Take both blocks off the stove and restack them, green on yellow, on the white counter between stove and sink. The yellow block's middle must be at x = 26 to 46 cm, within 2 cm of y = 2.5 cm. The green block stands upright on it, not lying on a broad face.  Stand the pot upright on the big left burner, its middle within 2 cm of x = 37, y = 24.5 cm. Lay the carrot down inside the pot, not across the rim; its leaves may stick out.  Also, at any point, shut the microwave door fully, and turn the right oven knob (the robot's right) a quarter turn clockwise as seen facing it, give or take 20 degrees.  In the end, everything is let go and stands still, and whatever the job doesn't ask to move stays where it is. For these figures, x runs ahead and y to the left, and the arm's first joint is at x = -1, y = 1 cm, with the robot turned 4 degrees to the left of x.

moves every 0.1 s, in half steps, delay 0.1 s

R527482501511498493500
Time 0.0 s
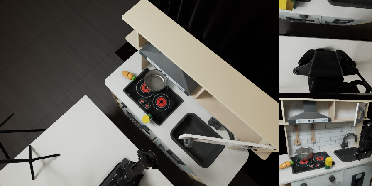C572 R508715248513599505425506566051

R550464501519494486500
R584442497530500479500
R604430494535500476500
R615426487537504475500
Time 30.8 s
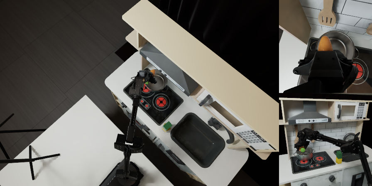C572 R514726345534585541420502560037

R544530486497556503490
R533544491498534501490
R517556495498514501490
R510548497498506501490
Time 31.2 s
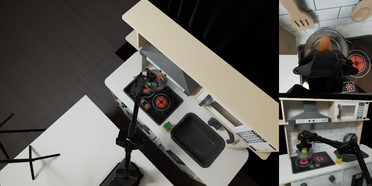C572 R519733344541586530442500581037

R508542498
R508528498
R507520496
R504506499
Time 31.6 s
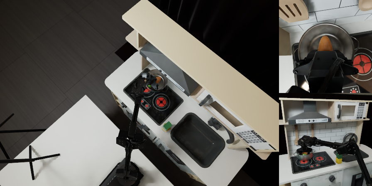C572 R519740343541587528443500582037

R498498501499498498490
hold
hold
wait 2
R502498499501500498514
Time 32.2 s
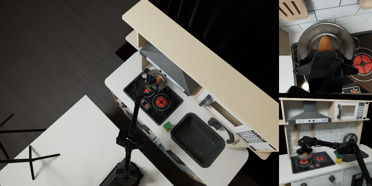C572 R520741343541587528443500582037

R502498499502502499510
R500500500500500500506
hold
hold
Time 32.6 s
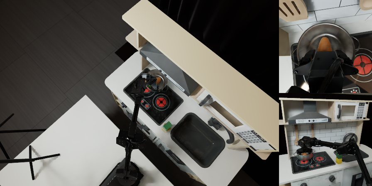C572 R520741343542586529443501582046

hold
hold
hold
R500484500
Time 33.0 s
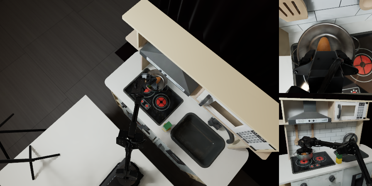C572 R520741343542586529443501582046

R499466498
R511450480504520501500
R521434465509538502500
R523448454513548501500
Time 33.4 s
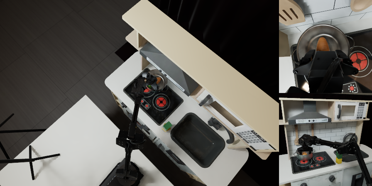C572 R520736341543587524450501587046

R525472449515552500500
R519490449507544504500
R519494455505538503500
R514492469504528501500
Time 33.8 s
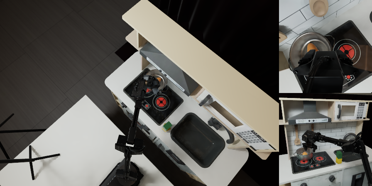C572 R524731333548586517481491598046

R509492479502518501500
R502496491502508501500
R498498501500500500500
hold
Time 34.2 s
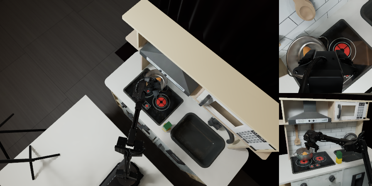C572 R525730330549586513491489599046

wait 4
R500510500500500500494
R499520502500500500494
R495532505
R494542508
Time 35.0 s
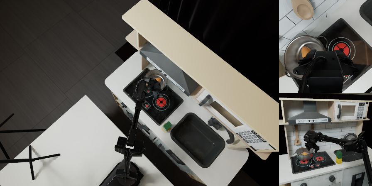C572 R525732330549586513492490599041

R494542508500498500500
R496538507
R499528504
R499522502
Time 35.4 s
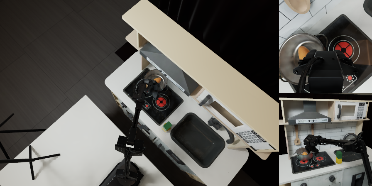C572 R525738330549586513493490599041

R502510501
R506504500
R504502501
R501504502
R499504502
R499504502
R499504502
R499504502
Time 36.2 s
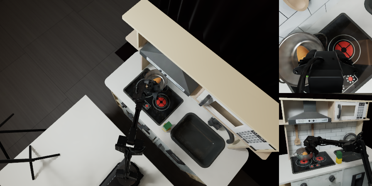C572 R525739330549586513493490599041

R499504502
hold
hold
R500502500500500500460
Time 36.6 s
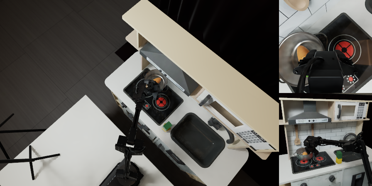C572 R525739330549586513492489599041

R500502500500500500460
R500500500500500500474
R500502500500500500493
R500502500500500500493
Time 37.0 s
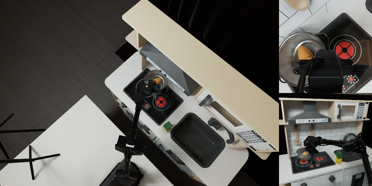C572 R525739331549586514492489599008

R502502499498500501493
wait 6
R492482500
R488466501500498500493
R470460488
R452456478
R438468478
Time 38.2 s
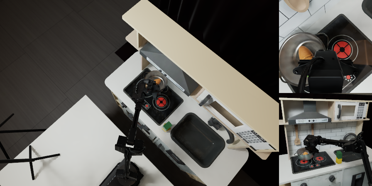C572 R523737329550586510492492599008

R432484479508498498493
R455508488506498498493
R480522495
R496516499
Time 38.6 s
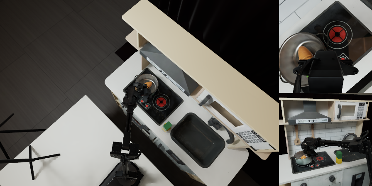C572 R513738326549586511493491599008

R495514497
R501506496
R505500495498500501493
R504500493
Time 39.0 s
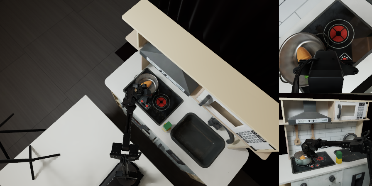C572 R513739326549586514494487599008

R501502496
hold
R501500496
R501500496
R499502496
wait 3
R501502496
R501502496
hold
R499500498500500500526
R499500496498500501526
R500496500500500500519
R501496502
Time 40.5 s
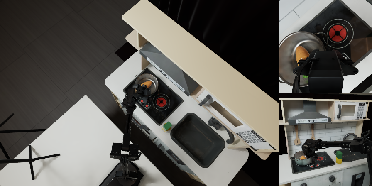C572 R513740325549586513492489599031

R501496502
R501494502
R501494502
R501494502
R501494502
R501474502
R499454502
R501442498514498506500
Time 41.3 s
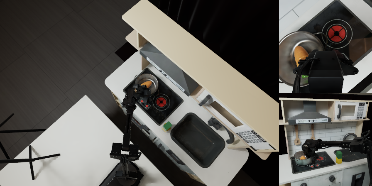C572 R513739325550586511492492599032

R503434497527494513500
R498438486544488517500
R498448478557486519500
R493456460560488521500
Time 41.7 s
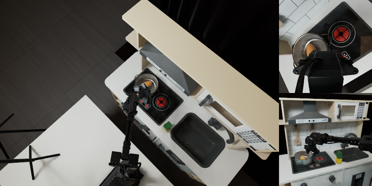C572 R511729324539586533485470594032

R492458455561492518500
R489466447563498516500
R486472444564502513500
R486484435565508511500
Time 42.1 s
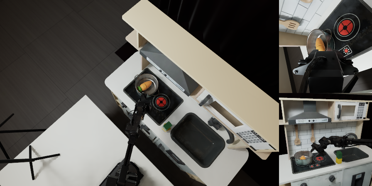C572 R508725317525571566485436575032

R485494430565512509500
R479512425559514504500
R471524425557514503500
R476548428539518498500
